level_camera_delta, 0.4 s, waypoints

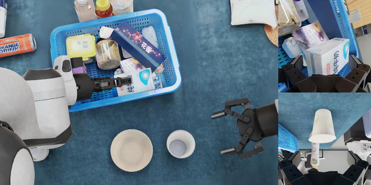R 205 883 159, -85 49 -17, 19 -1 -98, 85. L -50 944 325, 84 46 29, 53 -81 -24, 85. Camera 1031, 0 96 29, 100 0 0

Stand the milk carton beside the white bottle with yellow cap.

R500500500500500500501 L508507503500501500501
